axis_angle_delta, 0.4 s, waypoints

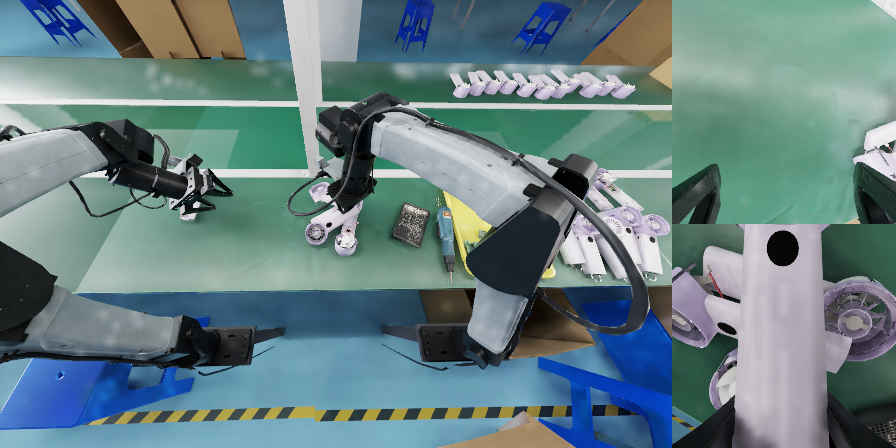R 323 -30 124, 2 6 -100, 68 -73 -3, 40. L 349 321 114, 23 -46 -86, 23 -83 51, 76. Camera 51 12 545, 46 -2 -89, -1 -100 2

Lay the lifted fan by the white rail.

right position: -1.1 0.1 3.2; rotation: 0.78 0.43 -0.46 18.4; gripper: 3.6
left position: -0.9 -5.7 3.4; rotation: -0.86 -0.37 0.35 14.4; gripper: 7.6
